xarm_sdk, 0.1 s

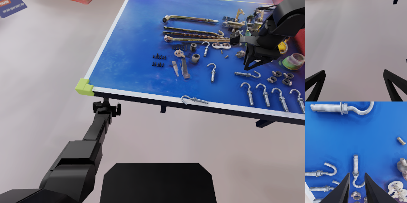R 573 -313 51, 1 1 -100, 97 -25 0, 25. L 606 282 -289, 83 11 -55, 1 -98 -18, 99. Base. Camera 219 25 407, 50 0 -87, 0 -100 0
right.set_servo_cartesian([573.4, -312.8, 51.5, 179.7, -0.7, 75.6])
right.set_gripper_position(209)
left.set_servo_cartesian([605.9, 281.7, -289.4, -162.2, -54.8, -14.0])
left.set_gripper_position(841)
base.move(0.0, 0.0, 0.0)

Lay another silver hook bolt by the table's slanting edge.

right.set_servo_cartesian([572.1, -313.5, 37.9, 179.5, -0.9, 75.3])
right.set_gripper_position(219)
left.set_servo_cartesian([605.9, 281.7, -289.4, -162.2, -54.7, -14.1])
